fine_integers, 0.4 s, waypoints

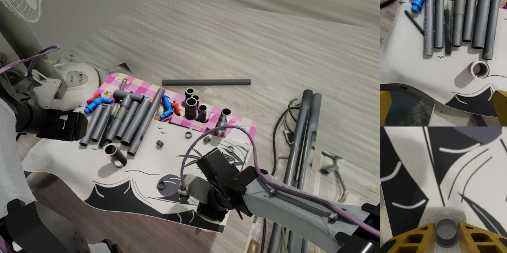R 188 15 23, 6 33 -94, 97 -23 -2, 21. L 276 378 224, 46 1 -89, -2 -100 -1, 94. Camera -11 32 701, 56 7 -83, 12 -99 0
18802,1521,2274,-22753,-17926,-3748,2090,27570,37807,22363,-30404,301,-7486,9440

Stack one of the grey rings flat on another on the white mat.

23629,7106,8430,-22767,-17940,-3949,1016,27569,37804,22366,-30406,301,-7487,9440
